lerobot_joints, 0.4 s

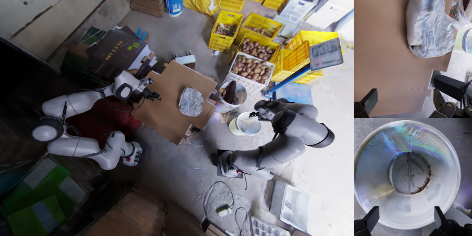R joints -20 29 -10 -128 9 151 140, 437 -731 345, -8 4 -100, -2 100 5, 88. L joints 87 45 -105 -140 15 133 -22, 429 232 614, -8 -54 -84, -13 -83 54, 88. Camera 63 -2 1476, 25 6 -97, 10 -99 -3
{"right_j1.pos": -20.5, "right_j2.pos": 28.6, "right_j3.pos": -10.4, "right_j4.pos": -128.2, "right_j5.pos": 9.4, "right_j6.pos": 150.7, "right_j7.pos": 140.0, "right_grip.pos": 100, "left_j1.pos": 86.6, "left_j2.pos": 44.7, "left_j3.pos": -105.2, "left_j4.pos": -140.3, "left_j5.pos": 14.8, "left_j6.pos": 132.9, "left_j7.pos": -22.5, "left_grip.pos": 100}

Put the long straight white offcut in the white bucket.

{"done": true}
